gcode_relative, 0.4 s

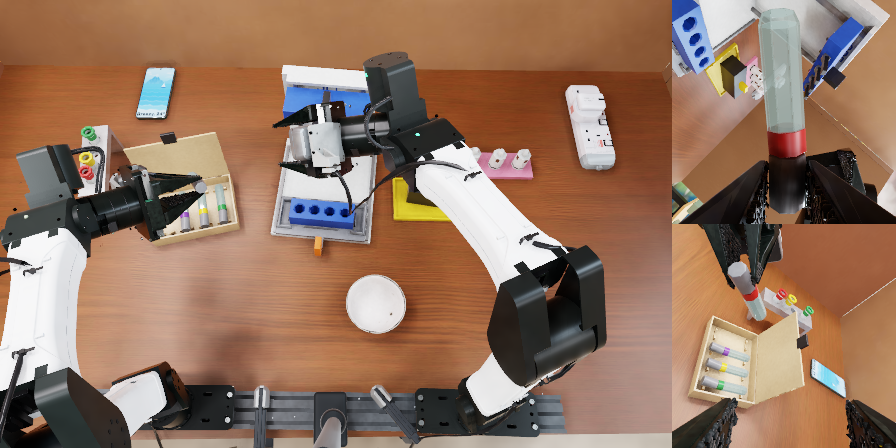R 351 61 296, 9 94 -33, 78 14 61, 50. L 300 202 256, 53 -77 -36, 66 11 74, 16. Camera -44 -21 886, 41 1 -91, 1 -100 0

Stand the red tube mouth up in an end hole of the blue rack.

T1 G91 G1 X-18.1 Y47.6 Z-33.1 A6.8 B-4.3 C9.4 S50.0
T2 G91 G1 X-3.4 Y-3.8 Z-11.0 A-2.8 B1.8 C0.1 S0.0
